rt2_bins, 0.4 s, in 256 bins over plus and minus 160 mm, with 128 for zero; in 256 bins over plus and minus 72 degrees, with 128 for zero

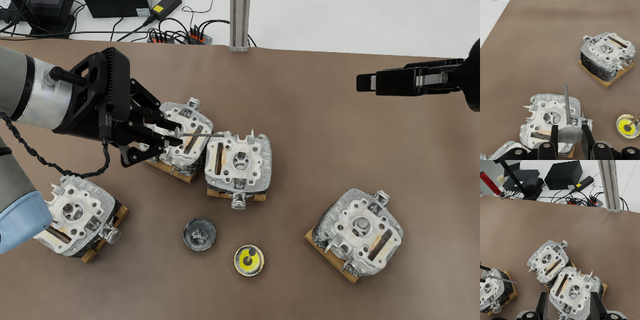R 474 -207 519, 45 55 -71, 43 -82 -36, 43. L 447 77 393, 18 -65 -74, -98 -16 -10, 26. Camera 210 -29 846, 40 -1 -92, 4 -100 3

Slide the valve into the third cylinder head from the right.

0 128 128 128 110 111 155 129 128 128 128 128 128 128 255
